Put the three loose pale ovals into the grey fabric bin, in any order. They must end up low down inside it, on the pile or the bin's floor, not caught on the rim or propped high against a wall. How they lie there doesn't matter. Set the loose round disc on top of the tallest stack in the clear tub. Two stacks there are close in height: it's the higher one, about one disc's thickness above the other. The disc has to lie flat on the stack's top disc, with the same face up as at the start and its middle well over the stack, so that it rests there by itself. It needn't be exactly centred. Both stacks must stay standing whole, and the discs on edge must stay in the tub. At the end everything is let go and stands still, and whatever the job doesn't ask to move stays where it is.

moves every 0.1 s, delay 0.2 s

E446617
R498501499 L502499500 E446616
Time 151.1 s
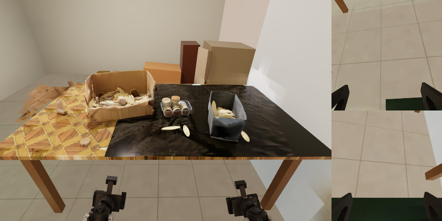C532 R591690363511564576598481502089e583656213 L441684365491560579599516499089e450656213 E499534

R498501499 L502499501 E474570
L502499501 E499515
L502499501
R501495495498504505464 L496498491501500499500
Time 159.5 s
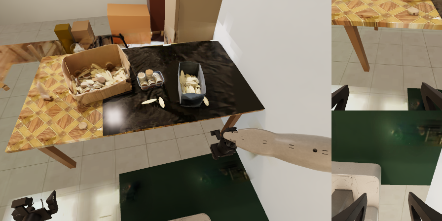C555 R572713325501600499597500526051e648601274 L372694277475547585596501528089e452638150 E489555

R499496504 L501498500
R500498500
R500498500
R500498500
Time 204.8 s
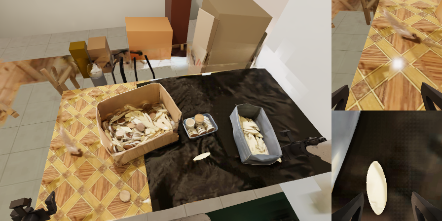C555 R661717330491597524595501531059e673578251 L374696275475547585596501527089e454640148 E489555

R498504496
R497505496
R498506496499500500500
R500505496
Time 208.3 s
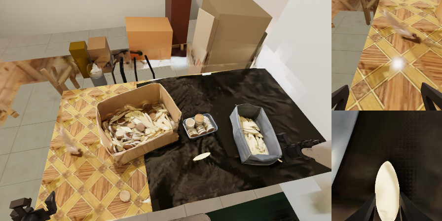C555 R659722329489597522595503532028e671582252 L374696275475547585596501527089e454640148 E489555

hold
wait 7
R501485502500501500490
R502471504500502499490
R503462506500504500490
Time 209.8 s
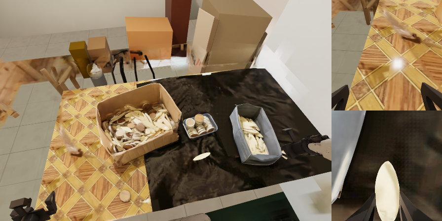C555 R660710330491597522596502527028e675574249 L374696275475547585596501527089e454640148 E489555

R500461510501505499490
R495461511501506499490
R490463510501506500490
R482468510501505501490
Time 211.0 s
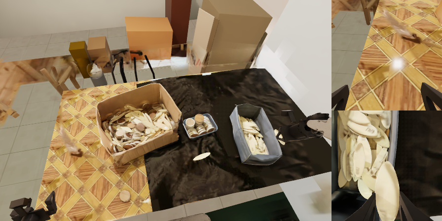C555 R643684338499597523600499508028e677564247 L374696275475547585596501527089e454640148 E489555

R471523508501502501490
R478528506
R482531504500502500490
R488532501e489528506
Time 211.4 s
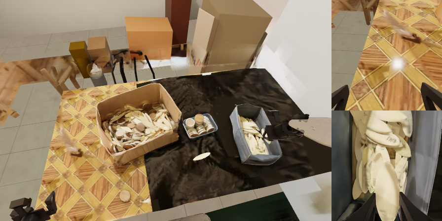C555 R631691342499597525600500506028e674572252 L374696275475547585596501527089e454640148 E489555

R491527501e490525503
R495526499499501500490e491521503
R498519494
R496513496
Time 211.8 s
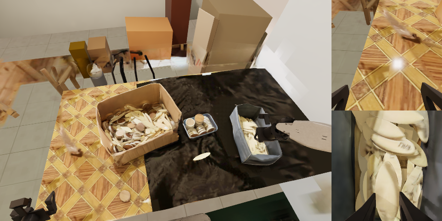C555 R627701344499597526600500504028e670581256 L374696275475547585596501527089e454640148 E489555

R496508502
R498509503
R496507502501501500490
R496506502
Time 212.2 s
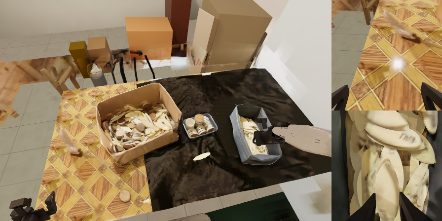C555 R627707343500597524600499503028e668585257 L374696275475547585596501527089e454640148 E489555

R497507500
R499508500
R499507500
R498503500500501500514
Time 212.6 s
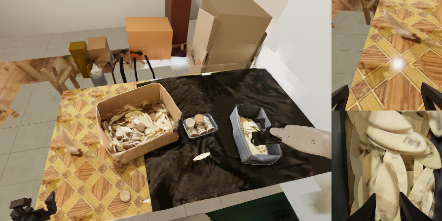C555 R626710344500597525600499502028e667588257 L374696275475547585596501527089e454640148 E489555

R498500500500500500514
R498499500500500501513
hold
hold
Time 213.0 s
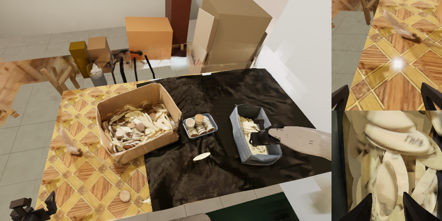C555 R626711344501597525600499502039e666589258 L374696275475547585596501527089e454640148 E489555

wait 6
R500485501500500500508
R500470500500500500508
R499461501
R506458505
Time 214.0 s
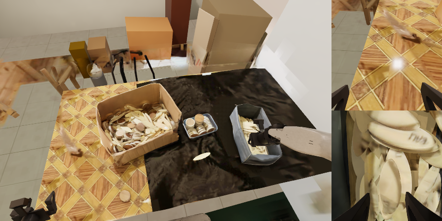C555 R624710342499597524600500502046e667587257 L374696275475547585596501527089e454640148 E489555

R502460505500497498500
R497463501499494498500
R491469500499488497500
R489473500499483496500
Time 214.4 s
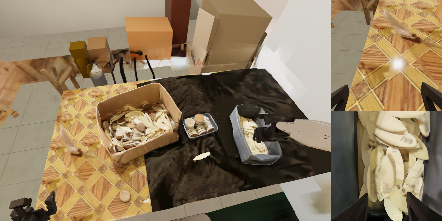C555 R625696342500597523600499505048e671579255 L374696275475547585596501527089e454640148 E489555

R483479499499481496500
R479482498498481496500
R474488496498481496500
R471492495498482497500
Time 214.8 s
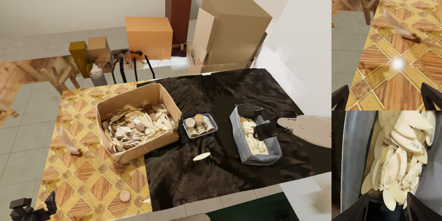C555 R620687342501598521596493528048e672576255 L374696275475547585596501527089e454640148 E489555

R468497494497481497500
R468499495498481497500
R468501496498481497500
R468503495498481498500
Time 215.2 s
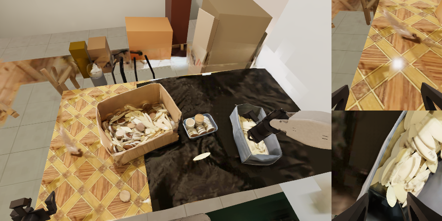C555 R610685339501598517584490553048e671578258 L374696275475547585596501527089e454640148 E489555

R467505496498481498500
R466506496498481497500
R465506499499481498500
R462505503500479498500e483503529
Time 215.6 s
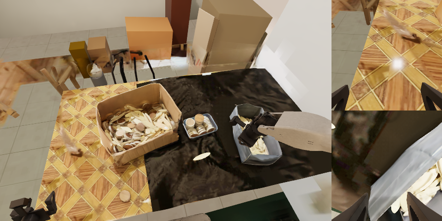C555 R599689335501599513567490573048e667582263 L374696275475547585596501527089e454640148 E489555

R460507504500479498500
R462509504499481499500
R467511503499482499500
R470513500499481499500
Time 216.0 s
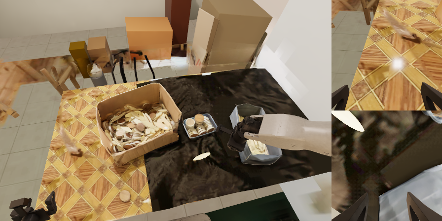C555 R586694332501600509543491590048e661584273 L374696275475547585596501527089e454640148 E489555

R468513499499482499500e480515516
R467512500500484499500e479519513
R468517496499486499500
R470523487496486499500
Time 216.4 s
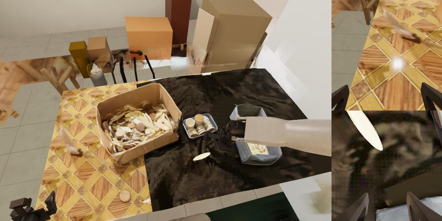C555 R574700333501600508519492598048e653589281 L374696275475547585596501527089e454640148 E489555

R472519493498484499500e478518510
R473512501500485500500e481518506
R480510501500489501500
R488513494498489499500
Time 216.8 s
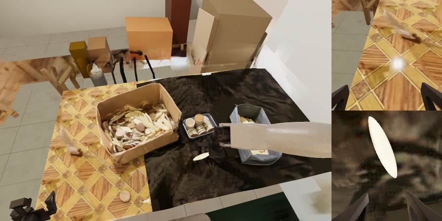C555 R563708329501600505497495600048e645595285 L374696275475547585596501527089e454640148 E489555

R490510497499489499500
R490505503500491500500e492513497
R489500507501492501500e494515492
R494505502500493500500
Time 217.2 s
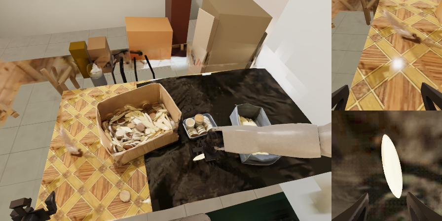C555 R558714326501600502482498598048e640599288 L374696275475547585596501527089e454640148 E489555

R501514489497492498500
R499511493498492499500e496511494
R496504503499492500500e497512492
R497505502500494501500
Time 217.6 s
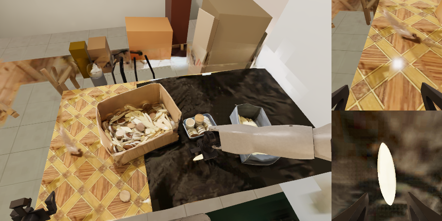C555 R556716327501600501471499596048e638603287 L374696275475547585596501527089e454640148 E489555

R501507493498497500500
R500502496
hold
R500498501
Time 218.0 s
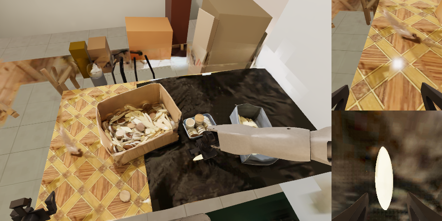C555 R555717328500600501464499593048e637606285 L374696275475547585596501527089e454640148 E489555

R499498502
R499498501
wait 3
R500501498
R500503496501499499500
R500503496
R500505494e501509490
R500506495e501511488
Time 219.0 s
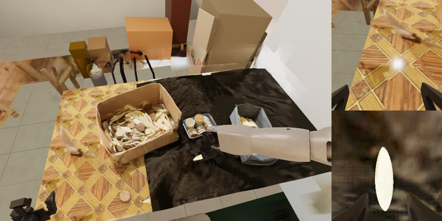C555 R555718328501600502464499593048e637606285 L374696275475547585596501527089e454640148 E489555

R500507492
R502509491
R501507497
R500505499
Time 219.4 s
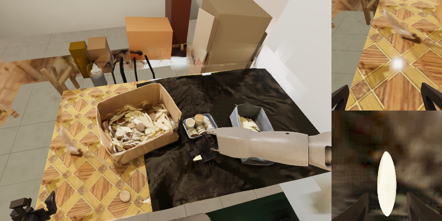C555 R554720326501600502464498593048e636609282 L374696275475547585596501527089e454640148 E489555

R500504499
R500505498e499506494
R501506499e499506493
R501508496
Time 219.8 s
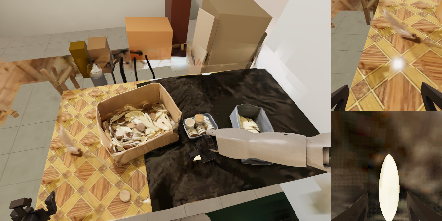C555 R555722326501600502463498593048e636610282 L374696275475547585596501527089e454640148 E489555

R501507496
R500500500
hold
hold
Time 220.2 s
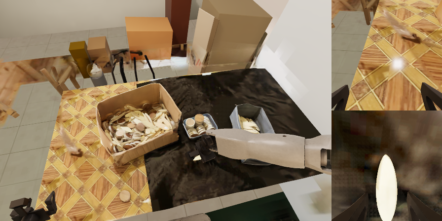C555 R555723327501600502464499593048e635612281 L374696275475547585596501527089e454640148 E489555

hold
R500500500500500500460
R500500500500500500460
R499500503502500500465
R499500505503500501476
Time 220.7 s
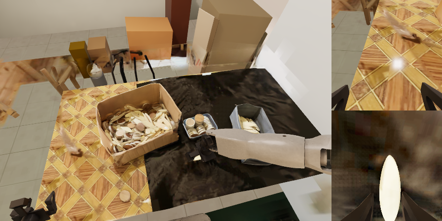C555 R555723326501600500464501593029e635612281 L374696275475547585596501527089e454640148 E489555

R499500505503500501476
R499500504502500500476
R502490505502505500490
R505480506502511500490
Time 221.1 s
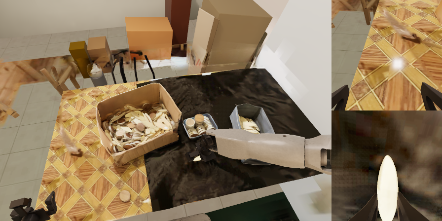C555 R555723326501600500464501593023e635612280 L374696275475547585596501527089e454640148 E489555

R513473504502515502490
R522473505504517503490
R531476504505516503490
R532478499504514503490
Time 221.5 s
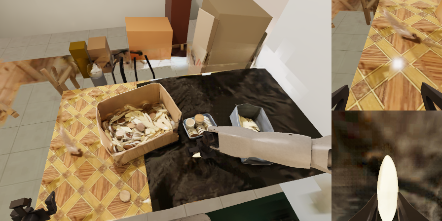C555 R555715329498600504479496598023e639610278 L374696275475547585596501527089e454640148 E489555

R530477499503513503490
R529476501504512503490
R529476504504513503490
R530477502503514503490
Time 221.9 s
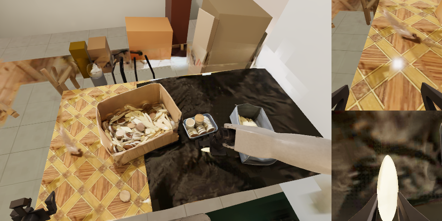C555 R565706331494599512499488599023e650605270 L374696275475547585596501527089e454640148 E489555

R531479501501513502490
R531479500499512500490
R531478504499514500490
R530477506500515501490
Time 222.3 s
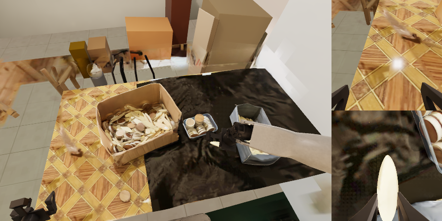C555 R576696333492598517519485597023e658599263 L374696275475547585596501527089e454640148 E489555

R532480504499516501490
R533484501498517500490
R532488502498517501490
R531486507499518501490
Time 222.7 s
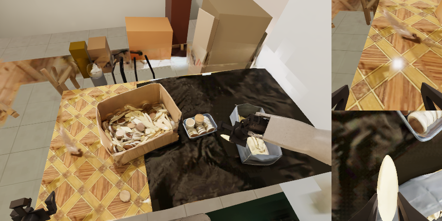C555 R587688336494598518541486590023e664593258 L374696275475547585596501527089e454640148 E489555

R532486515501518501490e510478498
R533492511499517501490
R536494514501517501490
R537500506499517501490
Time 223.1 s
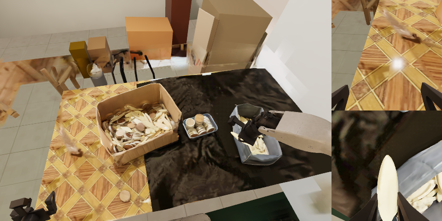C555 R598685338495598517563490577023e668586257 L374696275475547585596501527089e454640148 E489555

R538502503498516500490
R537501505499516501490
R533501507497517501490
R531504506494517500490e500494504
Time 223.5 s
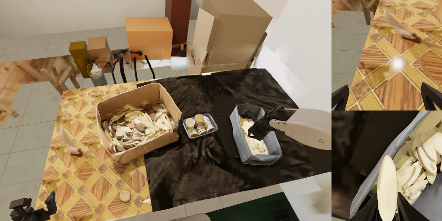C555 R612685342497598517579492560023e670583254 L374696275475547585596501527089e454640148 E489555

R524512504493517500490e496501508
R518514507493519501490
R511518511495514501490
R504526506495509501490
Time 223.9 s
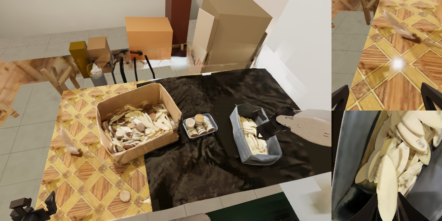C555 R624690342501600509592496539023e670583255 L374696275475547585596501527089e454640148 E489555

R499531500494504501490
R497526499495501501490
R497514507
R498503510
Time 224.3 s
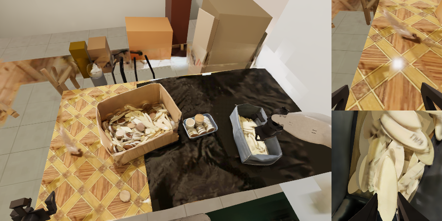C555 R627702342501600500596499528023e666589258 L374696275475547585596501527089e454640148 E489555

R499505504
R501507502e497495509
R501508501e497494511
R498504504
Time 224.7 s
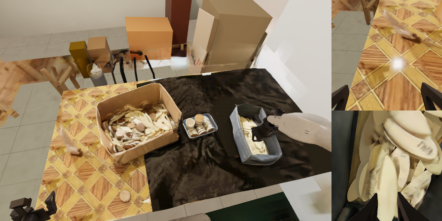C555 R626706344500600500596499528023e663592261 L374696275475547585596501527089e454640148 E489555

R498498511
R499499509
R500504502
R499505501e497496509
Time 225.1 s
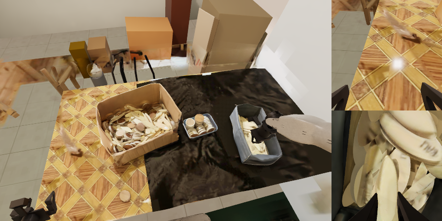C555 R627709344501600500596499528023e662592263 L374696275475547585596501527089e454640148 E489555

R499503500499499500515e498494508
R498496506500500500515
R498490512502500500513
R499493506
